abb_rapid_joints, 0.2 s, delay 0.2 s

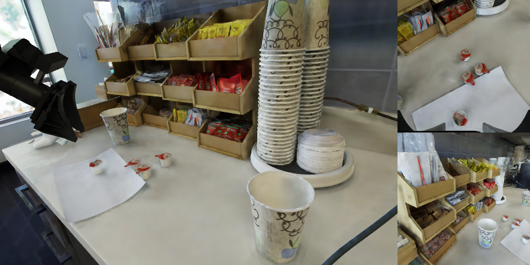R joints 24 96 93 -60 41 55, 377 77 130, 59 -45 -67, -64 -77 -4, 54. Camera 206 -502 320, 67 63 -39, 66 -75 -10
MoveAbsJ [24.3,95.7,93.5,-60.1,41.1,54.8], vmax, fine, tool0;
g_MoveTo 53.7;

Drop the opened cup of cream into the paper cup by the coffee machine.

MoveAbsJ [29.9,101.7,88.3,-58.6,52.8,69.1], vmax, fine, tool0;
